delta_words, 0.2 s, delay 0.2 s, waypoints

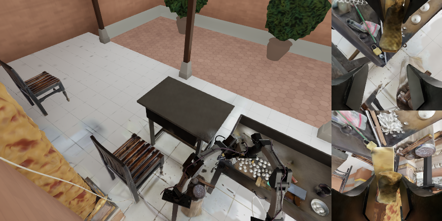R 584 1249 704, -27 95 17, 3 19 -98, 36. L 488 1196 693, 67 71 24, 10 23 -97, 63. Camera 1379, 0 72 69, 100 0 0

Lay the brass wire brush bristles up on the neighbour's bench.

R left 7 up 12 tipleft 2 close 36 L right 14 up 7 near 2 tipaway 1 cw 2 tipright 2 close 1
